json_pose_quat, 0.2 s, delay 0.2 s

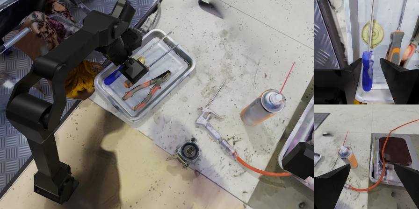R 356 -282 271, 76 0 -65, -1 -100 -2, 86. L 412 268 42, 11 -3 -99, -29 -96 0, 36. Camera 149 0 749, 27 15 -95, 49 -87 0
{"right": {"position": [0.356, -0.282, 0.271], "rotation": [0.005, -0.909, 0.008, -0.418], "gripper": 0.086}, "left": {"position": [0.412, 0.268, 0.042], "rotation": [0.009, 0.988, -0.145, 0.058], "gripper": 0.036}}

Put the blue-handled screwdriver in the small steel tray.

{"right": {"rotation": [0.005, -0.908, 0.009, -0.418]}, "left": {"position": [0.412, 0.267, 0.069], "rotation": [0.008, 0.988, -0.145, 0.061], "gripper": 0.051}}
